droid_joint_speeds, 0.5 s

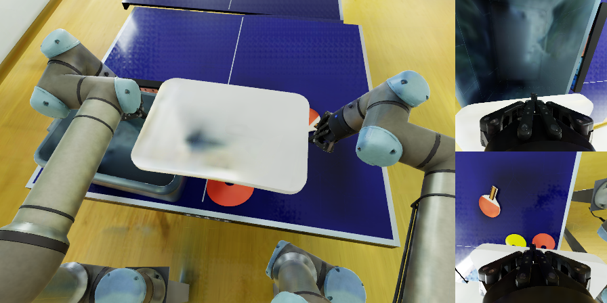R joints 62 -112 110 -90 -68 -107, 408 -254 332, 20 32 -93, -97 19 -14, 0. L joints 83 -91 94 -100 -110 95, 512 288 329, 8 -35 -93, 97 -19 15, 0. Camera -3 5 979, 50 1 -87, 0 -100 -1

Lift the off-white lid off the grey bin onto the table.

[-0.15, 0.00, -0.01, 0.07, 0.00, -0.16, 1.00, -0.11, -0.04, 0.05, -0.06, 0.01, -0.14, 1.00]
